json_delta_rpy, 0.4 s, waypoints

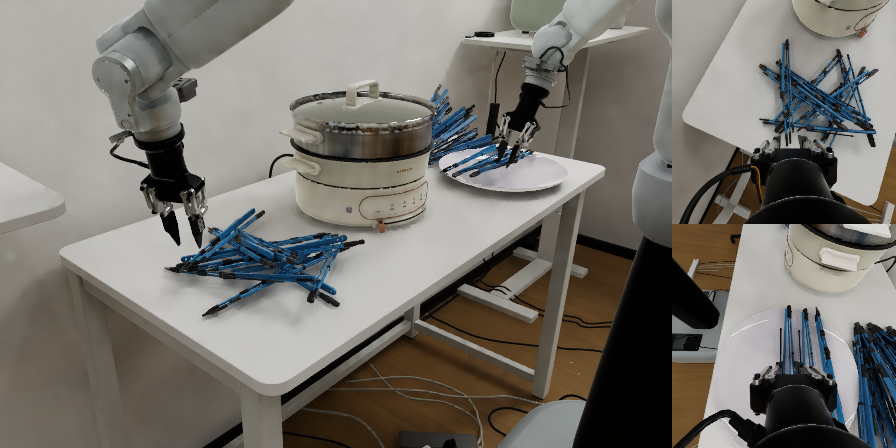R 480 -349 42, 10 44 -89, 99 -3 10, 24. L 593 472 86, 8 -21 -98, -91 -41 2, 36. Camera -132 948 483, 61 -69 -40, -75 -66 0

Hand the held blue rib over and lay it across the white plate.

{"right": {"position": {"x": -0.4, "y": 1.4, "z": 5.2}, "rotation": {"roll": 0.1, "pitch": 0.0, "yaw": 0.1}, "grip": 0.49}, "left": {"position": {"x": 0.6, "y": -0.3, "z": -5.3}, "rotation": {"roll": 0.1, "pitch": 0.0, "yaw": 0.2}, "grip": 0.41}}
